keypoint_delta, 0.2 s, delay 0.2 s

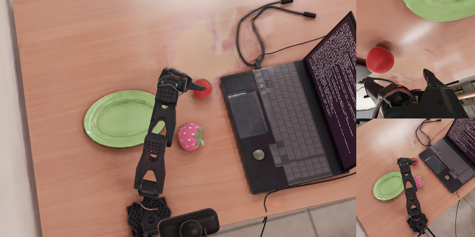R 3 1354 645, 12 80 58, -90 -16 41, 81. Camera 1423, 0 93 36, 100 0 0

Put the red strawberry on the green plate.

R526509493511502487511501506
